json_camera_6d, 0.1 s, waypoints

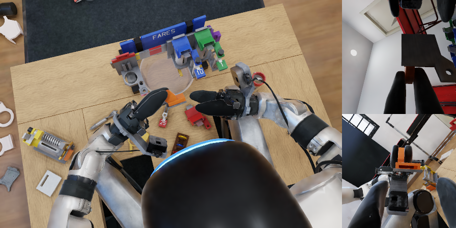R 59 -24 573, -99 -4 -17, -13 -40 91, 52. L -19 -40 542, 76 -63 -16, -12 -37 92, 9. Camera 942, 0 -22 -97
{"right": {"position": [0.059, -0.024, 0.573], "rotation": [0.105, -0.915, -0.389, -0.134, -0.401, 0.906], "gripper": 0.052}, "left": {"position": [-0.019, -0.040, 0.542], "rotation": [0.643, 0.680, 0.351, -0.117, -0.367, 0.923], "gripper": 0.009}}

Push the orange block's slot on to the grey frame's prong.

{"right": {"position": [0.060, -0.024, 0.574], "rotation": [0.097, -0.915, -0.392, -0.136, -0.402, 0.905], "gripper": 0.052}, "left": {"position": [-0.046, -0.053, 0.547], "rotation": [0.835, 0.551, -0.010, 0.162, -0.229, 0.960], "gripper": 0.000}}
